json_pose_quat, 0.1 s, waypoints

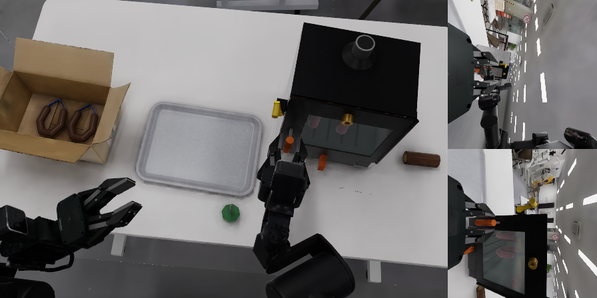R 484 -49 129, 96 -5 -26, -5 -100 0, 28. L 316 209 205, 51 -79 35, -86 -49 14, 37. Camera 153 21 894, 37 6 -93, 17 -99 0
{"right": {"position": [0.484, -0.049, 0.129], "rotation": [0.015, 0.794, -0.020, 0.607], "gripper": 0.028}, "left": {"position": [0.316, 0.209, 0.205], "rotation": [0.445, 0.519, -0.236, 0.691], "gripper": 0.037}}

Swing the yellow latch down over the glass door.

{"right": {"position": [0.458, -0.045, 0.141], "rotation": [0.012, 0.794, -0.020, 0.608], "gripper": 0.030}, "left": {"position": [0.315, 0.209, 0.204], "rotation": [0.447, 0.517, -0.236, 0.691]}}
